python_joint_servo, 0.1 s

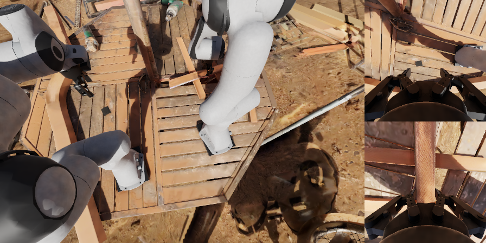R joints 2 11 -18 -150 10 159 19, 404 -398 53, -2 1 -100, -100 -2 2, 53. L joints 0 -40 -1 -155 0 113 45, 324 269 307, -3 0 -100, -100 0 3, 85. Camera -181 1 864, 33 -12 -94, -35 -94 0
right.servo_j([0.039, 0.194, -0.308, -2.623, 0.180, 2.778, 0.327])
right.gripper.move(0.053)
left.servo_j([0.008, -0.697, -0.012, -2.704, -0.005, 1.978, 0.781])
left.gripper.move(0.085)

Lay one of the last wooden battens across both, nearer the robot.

right.servo_j([0.007, 0.245, -0.268, -2.610, 0.244, 2.831, 0.268])
right.gripper.move(0.013)
